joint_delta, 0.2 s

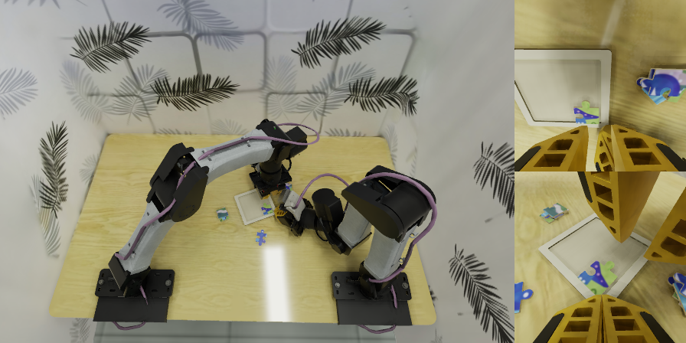R joints 36 105 8 66 -26 -15, 206 -72 16, 37 80 -48, 91 -42 0, 0. L joints -52 133 113 -74 7 -75, 249 -46 54, -14 -1 -99, 39 -92 -4, 18. Camera -123 -16 866, 48 1 -88, 1 -100 0

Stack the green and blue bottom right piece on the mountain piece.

R497510493467502501500 L527460413551574500499
